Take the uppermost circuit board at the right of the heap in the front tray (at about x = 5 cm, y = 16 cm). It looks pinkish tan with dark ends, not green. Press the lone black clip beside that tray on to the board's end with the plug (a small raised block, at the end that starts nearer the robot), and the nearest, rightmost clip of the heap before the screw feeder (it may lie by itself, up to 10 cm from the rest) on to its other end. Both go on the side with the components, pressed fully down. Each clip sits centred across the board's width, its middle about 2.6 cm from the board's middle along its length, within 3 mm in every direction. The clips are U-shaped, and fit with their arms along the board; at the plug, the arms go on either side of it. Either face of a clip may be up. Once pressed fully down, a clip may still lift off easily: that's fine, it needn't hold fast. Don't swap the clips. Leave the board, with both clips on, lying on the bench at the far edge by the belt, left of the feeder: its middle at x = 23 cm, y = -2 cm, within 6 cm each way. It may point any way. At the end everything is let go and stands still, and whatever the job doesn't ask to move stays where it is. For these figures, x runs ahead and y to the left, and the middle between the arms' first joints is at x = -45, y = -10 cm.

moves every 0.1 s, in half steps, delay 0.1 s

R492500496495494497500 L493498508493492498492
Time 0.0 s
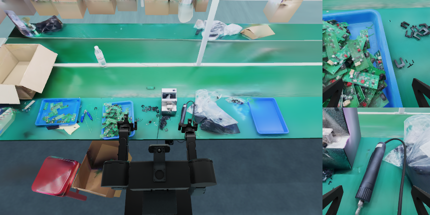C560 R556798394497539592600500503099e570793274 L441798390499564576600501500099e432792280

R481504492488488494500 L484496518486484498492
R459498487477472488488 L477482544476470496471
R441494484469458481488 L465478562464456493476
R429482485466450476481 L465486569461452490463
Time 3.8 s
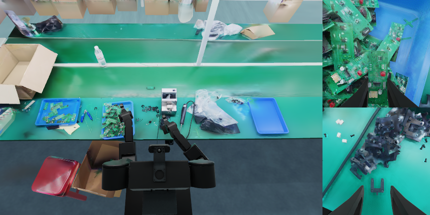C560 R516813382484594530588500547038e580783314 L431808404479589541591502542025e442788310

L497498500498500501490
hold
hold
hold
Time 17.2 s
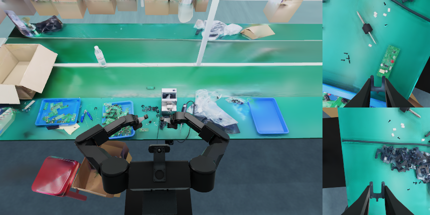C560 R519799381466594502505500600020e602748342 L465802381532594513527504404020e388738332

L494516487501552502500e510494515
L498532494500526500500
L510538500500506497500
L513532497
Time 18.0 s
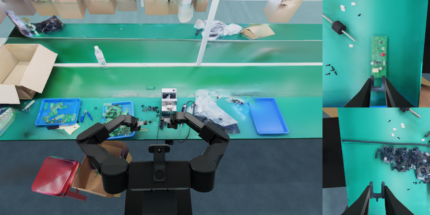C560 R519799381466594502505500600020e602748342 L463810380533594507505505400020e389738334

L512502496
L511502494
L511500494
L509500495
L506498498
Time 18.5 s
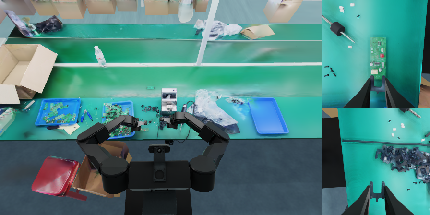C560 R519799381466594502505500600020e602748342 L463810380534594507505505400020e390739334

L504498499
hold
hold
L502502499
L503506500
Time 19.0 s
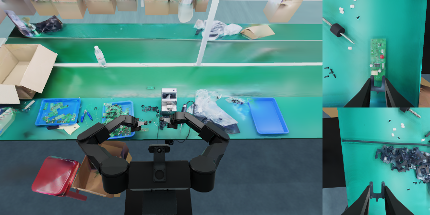C560 R519799381466594502505500600020e602748342 L464810380534594507505505400020e390739334

L503512500
L501514502
L496514501
L491512502
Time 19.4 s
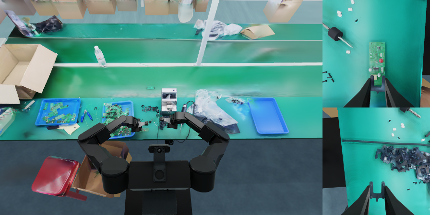C560 R519799381466594502505500600020e602748342 L465812379535593507504506400020e391740334

L493508501
L494506502
L496504501
L496504501
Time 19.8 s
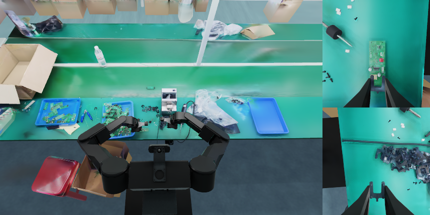C560 R519799381466594502505500600020e602748342 L465812379535594507504506400020e391740334

L496502501
hold
hold
hold
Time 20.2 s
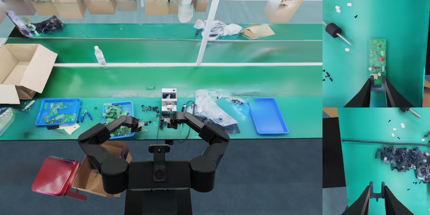C560 R519799381466594502505500600020e602748342 L464813380534594507505505400020e391740334

hold
L500502500
L500504500500500503500
L500508500
L502510499
L503512500
L502516499
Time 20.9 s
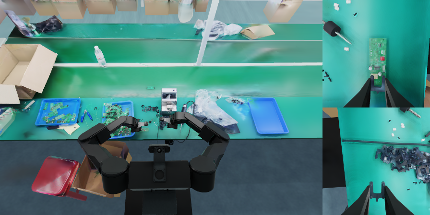C560 R519799381466594502505500600020e602748342 L464814380534594507504506400020e391740334

L500518497
L496516495
L497508497
L497508497
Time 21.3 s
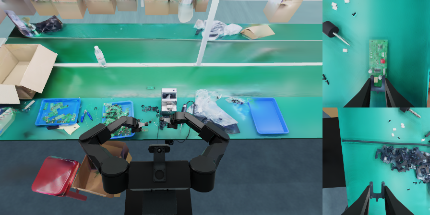C560 R519799381466594502505500600020e602748342 L464815380534594507504506400020e392741334

L497508497
L497508497
L497508497
L497508497
L497508497
L497508497
L497506497
L497506497
L497506497498500501517
L497506497498500501517
L499504498500500500512
hold
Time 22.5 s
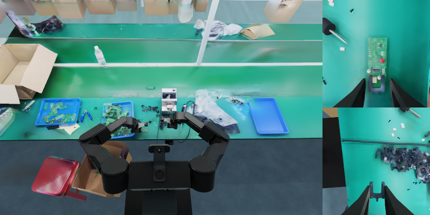C560 R519799381466594502505500600020e602748342 L464817379533594506504505400036e392741334

L504494502
L504494502
L503494503
L501488502
L501482502
L499462498
L498442501
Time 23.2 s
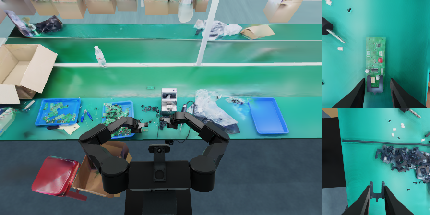C560 R519799381466594502505500600020e602747343 L465815378533594504504503400036e391740334

R487500500e493492511 L476426509503500497500
R474500500e485494517 L456426509502498496500
R442500498500494500500 L425438506501500489500
R410500493498492501500 L407446503499500483500
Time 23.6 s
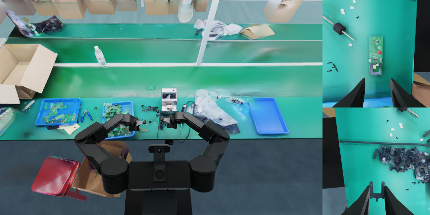C560 R517800382467594503506499600020e598747345 L460803378539592503502503400036e385734331

R374502490500490503500 L390460506497496484500
R370502491500490503500 L388466513497494484500
R374506496500490500500 L409478517499492493500
R375506498502492499500 L433484515500492497500e483492475
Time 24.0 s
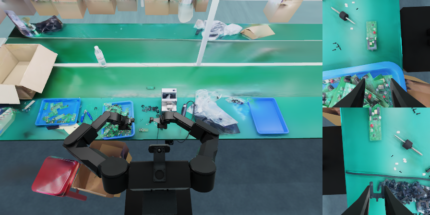C560 R494800381465594500500501600020e584750352 L442797377549587500502500400036e378728324

R395518497502494499500 L468488511e493500488
R417528495500494500500e422500521 L485496507
R458546498e452502510 L489504499
R480550503 L489504499
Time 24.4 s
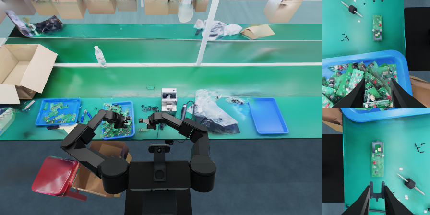C560 R479804380465594499497500600020e570752356 L440794379551586502502501400036e376727322

R490542500 L489504499
R489532493 L489504499
R486520486 L489504499
R486514486 L492502499
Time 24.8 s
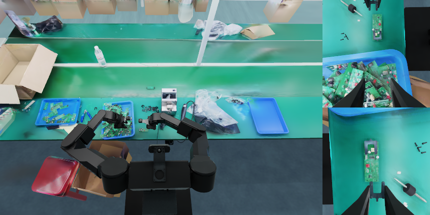C560 R479809382466594500499499600020e568752356 L439795379550586502503501400036e376727322

R486508486 L494500499
R486506488
R487506487
R487506487
